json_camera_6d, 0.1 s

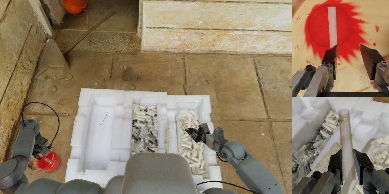R 237 186 1229, -55 -21 81, 81 -37 46, 17. L -641 377 1345, -10 71 70, -43 60 -67, 34. Camera 1503, 2 -47 -88
{"right": {"position": [0.237, 0.186, 1.229], "rotation": [-0.200, -0.905, -0.376, 0.810, -0.369, 0.456], "gripper": 0.017}, "left": {"position": [-0.641, 0.377, 1.345], "rotation": [0.896, 0.372, -0.242, -0.431, 0.601, -0.673], "gripper": 0.034}}

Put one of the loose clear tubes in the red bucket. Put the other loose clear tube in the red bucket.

{"right": {"position": [0.237, 0.186, 1.229], "rotation": [-0.202, -0.904, -0.377, 0.810, -0.370, 0.455], "gripper": 0.000}, "left": {"position": [-0.640, 0.354, 1.310], "rotation": [0.895, 0.376, -0.240, -0.433, 0.601, -0.671], "gripper": 0.034}}
